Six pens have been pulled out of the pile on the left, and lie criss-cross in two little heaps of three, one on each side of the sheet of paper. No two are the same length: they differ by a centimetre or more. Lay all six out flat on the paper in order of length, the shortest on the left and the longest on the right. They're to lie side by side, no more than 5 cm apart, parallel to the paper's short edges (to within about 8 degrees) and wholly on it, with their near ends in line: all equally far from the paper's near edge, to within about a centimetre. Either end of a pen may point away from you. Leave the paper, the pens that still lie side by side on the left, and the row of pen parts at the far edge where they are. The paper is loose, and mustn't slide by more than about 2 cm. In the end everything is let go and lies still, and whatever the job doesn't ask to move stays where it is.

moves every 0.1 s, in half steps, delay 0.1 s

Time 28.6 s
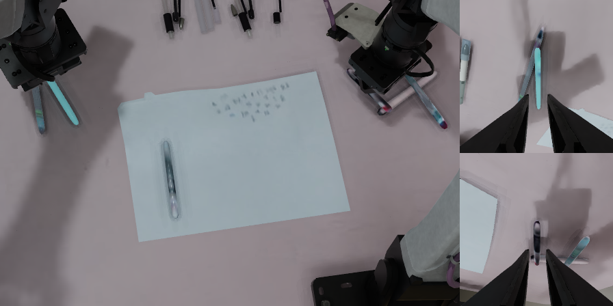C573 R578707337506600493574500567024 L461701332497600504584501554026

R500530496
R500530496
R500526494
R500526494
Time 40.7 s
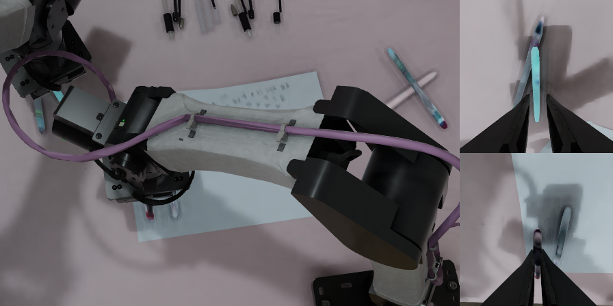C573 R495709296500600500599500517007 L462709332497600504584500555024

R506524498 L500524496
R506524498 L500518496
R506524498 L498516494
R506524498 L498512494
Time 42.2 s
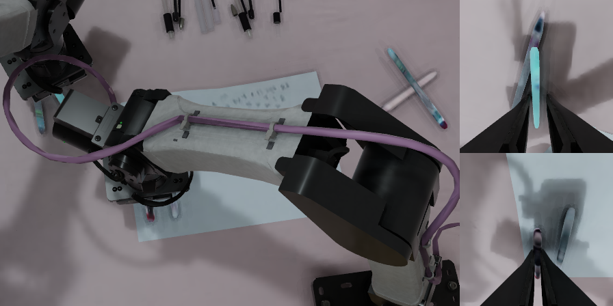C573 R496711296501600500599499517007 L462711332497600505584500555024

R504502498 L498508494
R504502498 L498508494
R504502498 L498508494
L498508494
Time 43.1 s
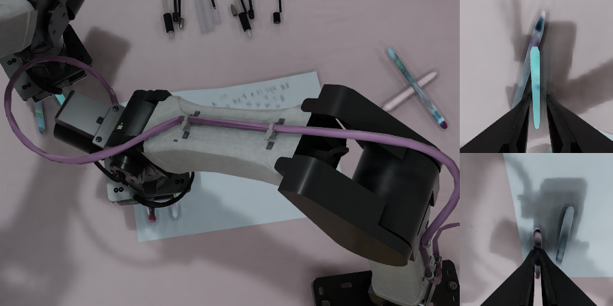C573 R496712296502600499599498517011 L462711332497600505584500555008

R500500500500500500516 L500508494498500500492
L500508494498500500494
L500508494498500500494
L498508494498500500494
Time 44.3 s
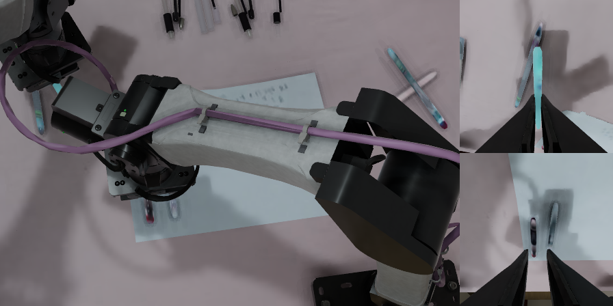C573 R498701296502600499598498518027 L463702332496600502584502554007

R584468536504486502500 L546452473500510496494
R584476536504482502500 L550458478502510496494
R577478538504480504500 L549458484504508494494
R575478542506480506500 L553460484504508494494
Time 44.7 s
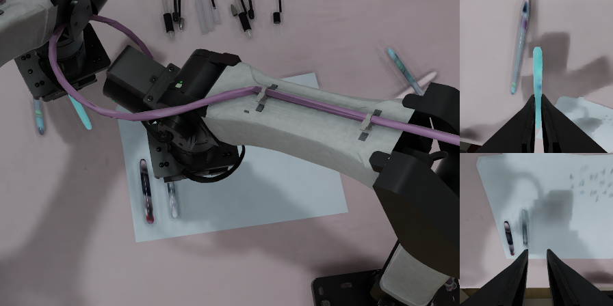C573 R512698302503600499598497520027 L469700327495600501587504548007

R548478534508482507500 L541460491504504494494
R546480533508482507500 L541462491504504494494
R550480536507480509500 L543466489502504494494
R567482541507480509500 L549470484502506494494
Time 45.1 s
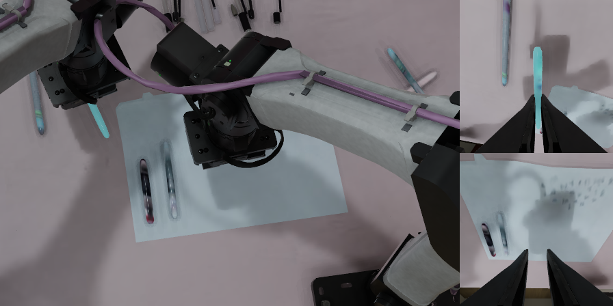C573 R522698306504600499597497525027 L475699324495600502589504545007

R550480534507484509500 L541472487502506494494
R546480533509482509500 L541476485500506494494
R550482536509480509500 L543478485500504494494
R567484541508480507500 L551478484498506494494
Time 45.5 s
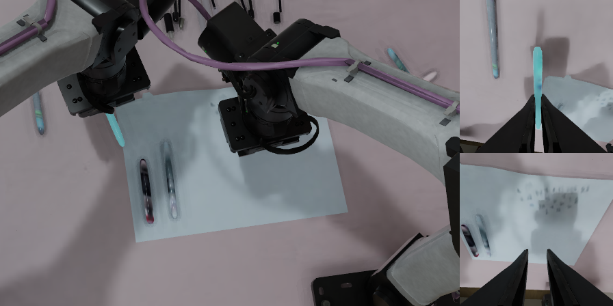C573 R533698311503600499596497529027 L481697322496600503591503541007

R550482534508484507500 L541482487498504496494
R546482533508480507500 L543488481496506496494
R552484534508478507500 L542490477496506498494
R569484541510480507500 L548490475496506498494
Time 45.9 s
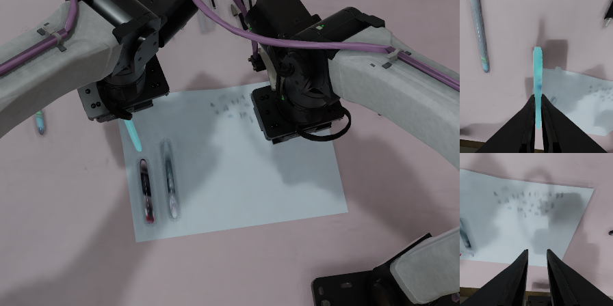C573 R544697316502600500594498533027 L488696319497600503592502538007

R550484532509484509500 L539488483496506498494
R546484531509480509500 L539488481496506496494
R550484536510478507500 L539488481496506498494
R567484543510478507500 L548488477496506498494
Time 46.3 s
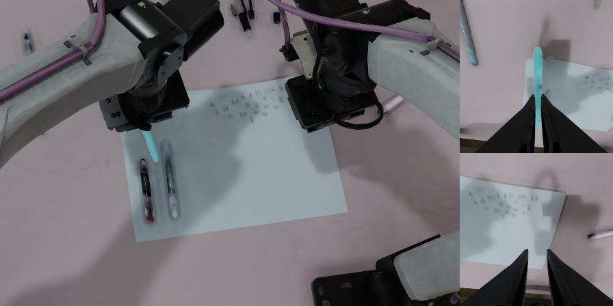C573 R554697320502600500593498536027 L493696317497600503594502535007

R548484534508482507500 L539490481496504498494
R546484535510480507500 L540490477496506498494
R547484542510478507500 L538490477496506498494
R565484551510480507500 L548488477496506496494
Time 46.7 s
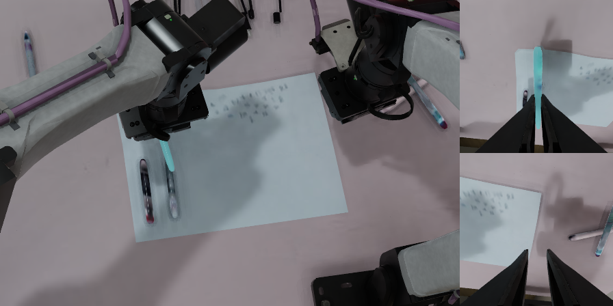C573 R564697324501600501592499540027 L500696314497600503595502531007

R547484545510482507500 L537488483496504496494
R545488543508480507500 L540490479494506498494
R549488544508478507500 L540490477494506498494
R565488551508478507500 L548492473494506498494
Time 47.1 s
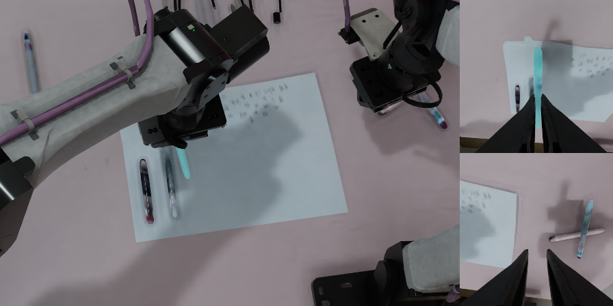C573 R575697329500600502590499544027 L506696312498600503596501528007

R547488540508482507500 L536492475494506498494
R545494539508480507500 L538498475494506498494
R547500540508478507500 L536506477494506500494
R549502542508480507500 L538508479496506498494
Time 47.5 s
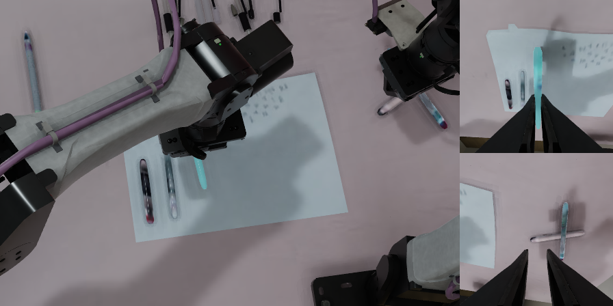C573 R584698333500600502588499548027 L512697309498600502597501524007

R547508540510482507500 L534520480496508498494
R533512537512480507500 L530524480496510498494
R524512534512480507500 L529526488496508496494
R516506531512484505500 L523518494498506496494
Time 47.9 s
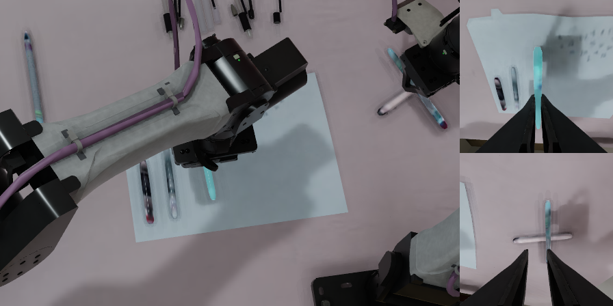C573 R592701336498600502585501553027 L515701306497600501598503521007

R508502529512486505500 L520514497498506494494
R502500526512488505500 L518510499498506494494
R500504524510490505500 L514514499498508494494
R501506520508492507500 L510518495496508496494
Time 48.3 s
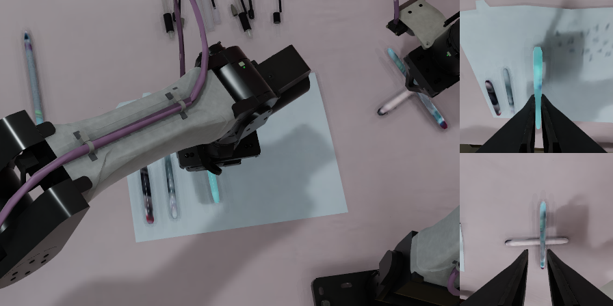C573 R594704338498600504582499557027 L517705306498600501598502520007

R499508516508492507500 L509520493496508496494
R499506514506494506500 L509520493496506498494
R497506512506494506500 L507520492496506498494
R495504508506496506500 L508514495496506498494
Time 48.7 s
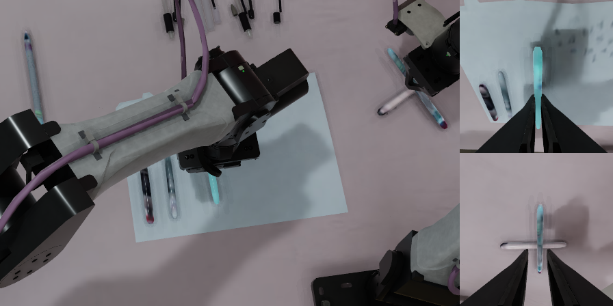C573 R595705339498600505581499559027 L517707306498600501598502519007

R495502508506496506500 L507508492496506498494
R496500506504498506500 L507504492496506498494
R495498508504498506500 L507502492496504496494
R496498506504498506500 L507500492496504498494
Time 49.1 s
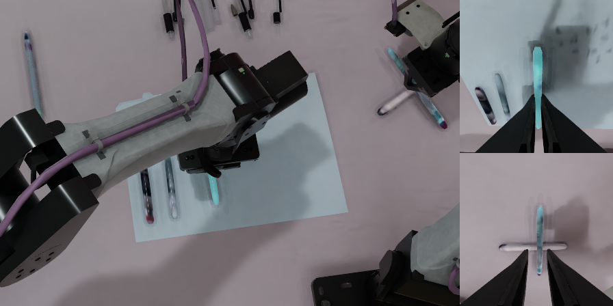C573 R595706339498600505581499559027 L517708306498600501598502518007

R495496508504498506500 L505500492496504498494
R495496508504498506500 L506498494498504498494
R495496508504498506500 L506498494498504498494
R495496508504498506500 L506498494498504498494
R495496508504498506500 L506498494496504498494
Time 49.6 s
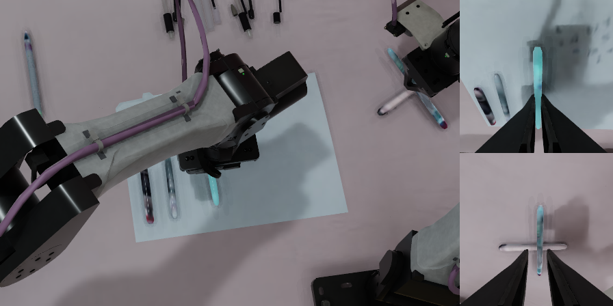C573 R595706339497600505581499559027 L517709306498600501598502518007

R497496508504498504500 L507498492496504498494
R498496506 L504498494
R500496506 L504498494
R500496506 L504498494
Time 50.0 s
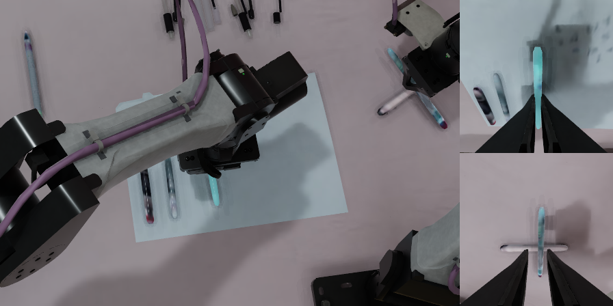C573 R594706339495600505581501559027 L517709306498600501598501518007

R500496506 L504498494
R500496506 L504498494
R502496506 L504498496
R502496506 L502498496
R502496506
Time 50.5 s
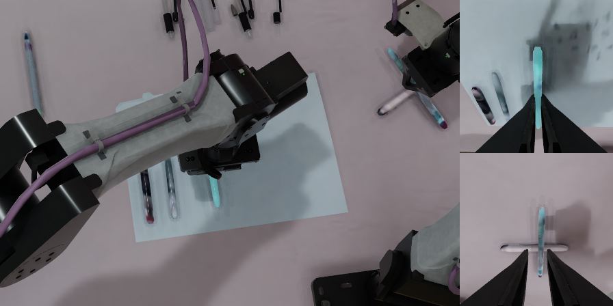C573 R594706339495600505581501559027 L518709305499600500599501517007

R502496506
R502496506
R501504510 L504500496
R501512514502502500500 L506500494
R501518514 L507502492
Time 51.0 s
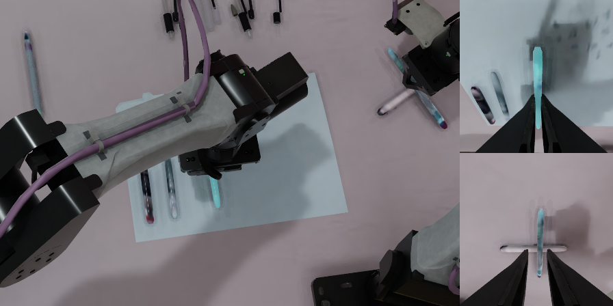C573 R594706340495600506580500560027 L518709305499600499599501517007

R499514508 L506500494
R500512506 L504502498
R500512506 L502504502
R498516504 L502506504
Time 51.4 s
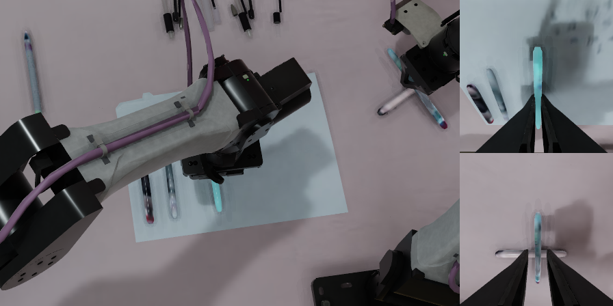C573 R594708341495600506580500560027 L519709304499600499599501515007

R496518500 L502508504
R496518496 L502510504
R496514494 L502508504
R495512492 L502506504
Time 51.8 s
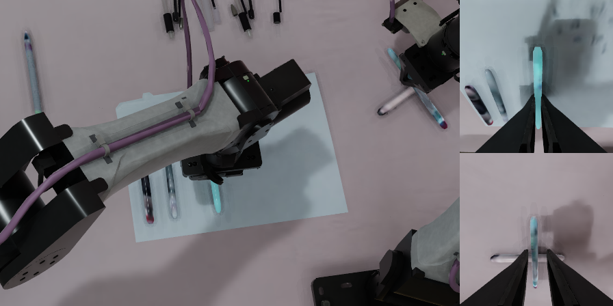C573 R595710343495600508580499560027 L519710304499600499599501515007

R495512490 L502504504
R495510488 L500504502
R495510488 L500504502
R495510488 L500504502
R495510488 L500504502
R493510487 L500504502
R495508488 L500504502
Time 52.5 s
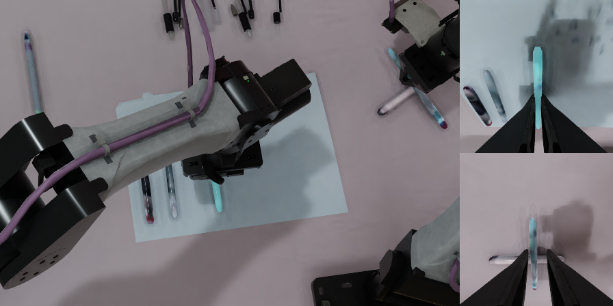C573 R595710342495600508580499560027 L519710304499600499599501515007

R497506492 L500504502
R498504496 L500504502
R496504496 L500504502
R496502496 L498504502
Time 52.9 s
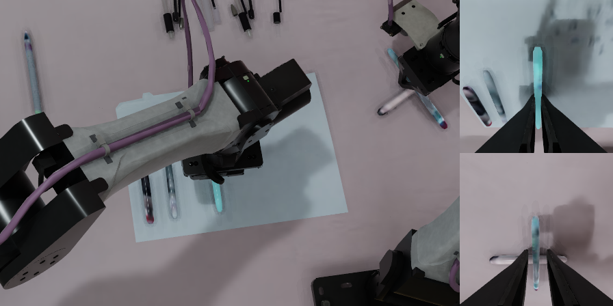C573 R595711342495600507580500560027 L519710304499600499599501515007

R496502496
R496502496
R496502496
R498502496
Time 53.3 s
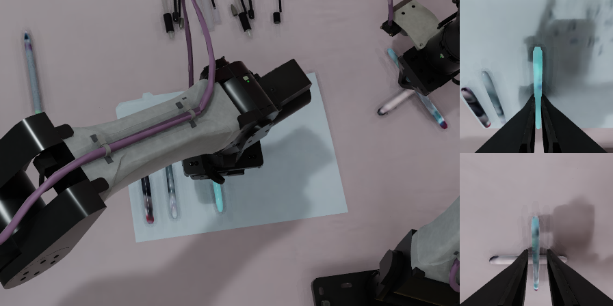C573 R595711342495600507581500559027 L519711304500600499599500516007

R498502496
R498502496
R498502496
R498502496498504500473 L498500498500500500521
R498502496498504500473 L498500498500500500521
R498502496498502500490 L498500498500500500517
R498502496498502500494
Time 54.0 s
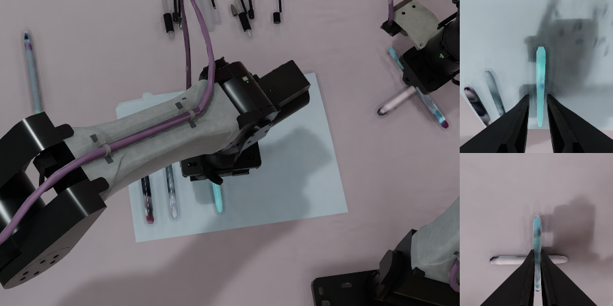C573 R595711342495600507581500559007 L518711304498600499599502516026

R498502496500502500494 L504500502
R498502496500502500494 L504500502
R498482496 L504480502
R498464496 L504460502
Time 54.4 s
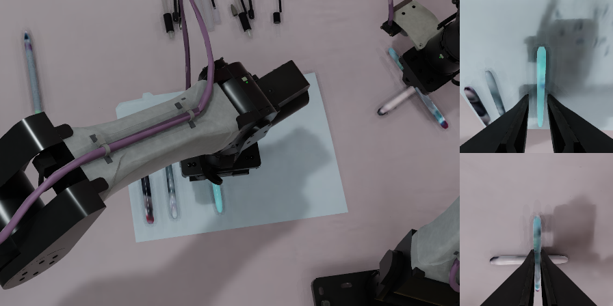C573 R595711342495600507581500558007 L518711304498600500599502516026

R498438496 L504436502
R500414498 L504410502
R488404501504504498494 L493400510
R472410494502510498494 L477400514
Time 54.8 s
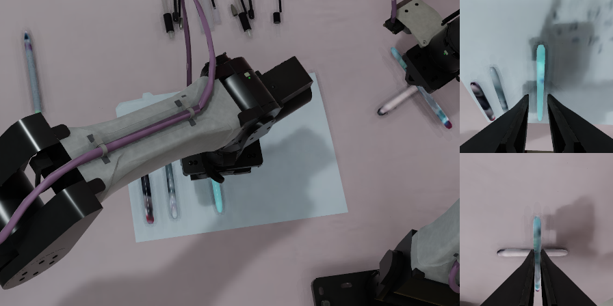C573 R594706341495600505581501558007 L518707304498600498599502516026

R444436474498514498494 L448416522
R424458464496514498494 L429430535
R423470460496516498494 L421446538
R425480456496520496494 L423458541
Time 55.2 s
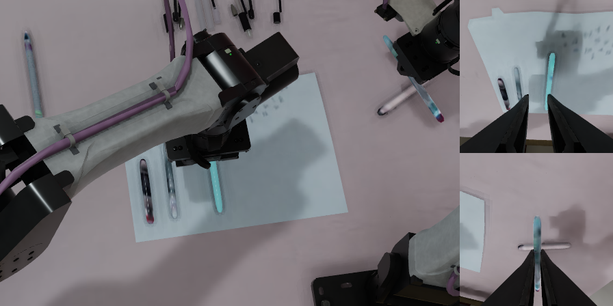C573 R583698338494600505583502555007 L509700307497600497598503519026

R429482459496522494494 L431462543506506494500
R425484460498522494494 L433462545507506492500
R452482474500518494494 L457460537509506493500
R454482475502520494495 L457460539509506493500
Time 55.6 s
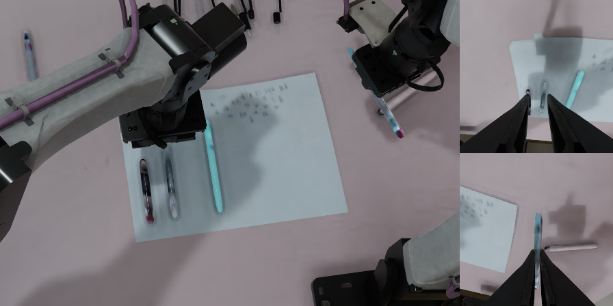C573 R570698332495600503586503551000 L496700313496600495598505521026

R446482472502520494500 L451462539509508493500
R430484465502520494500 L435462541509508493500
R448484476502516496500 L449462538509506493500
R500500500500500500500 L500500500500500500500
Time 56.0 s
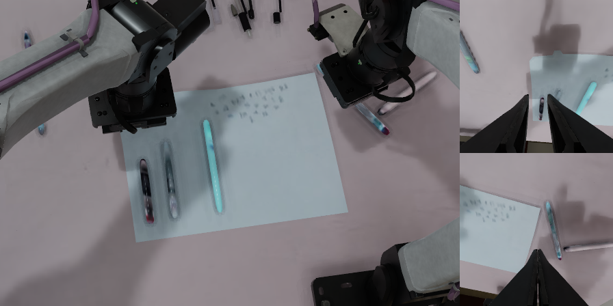C573 R559697328496600502589502546000 L486700317497600495598504521026

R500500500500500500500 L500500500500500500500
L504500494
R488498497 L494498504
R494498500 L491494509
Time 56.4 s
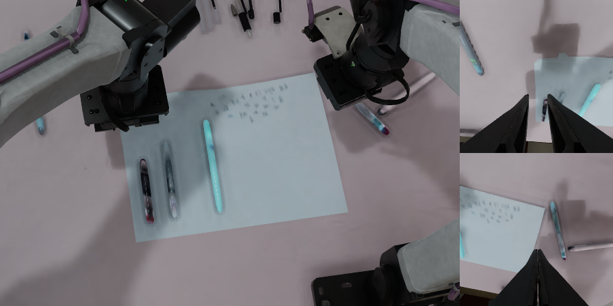C573 R560698328496600501589503545000 L487700316497600495598504520026

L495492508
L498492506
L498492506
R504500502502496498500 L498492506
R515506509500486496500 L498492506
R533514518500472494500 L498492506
